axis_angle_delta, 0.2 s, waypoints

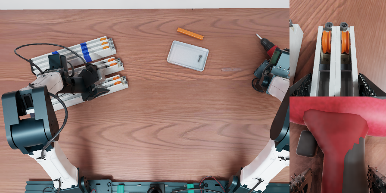R 434 -449 20, 50 -41 -76, -67 -74 -4, 61. L 379 199 44, 25 -73 -63, -95 -32 -1, 42. Camera 21 10 900, 34 4 -94, 1 -100 -4

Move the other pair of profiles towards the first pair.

right position: 0.0 0.0 0.0; rotation: -0.86 0.23 -0.45 0.2; gripper: 2.0
left position: 0.0 0.0 0.0; rotation: 0.40 0.44 0.80 0.1; gripper: 0.0
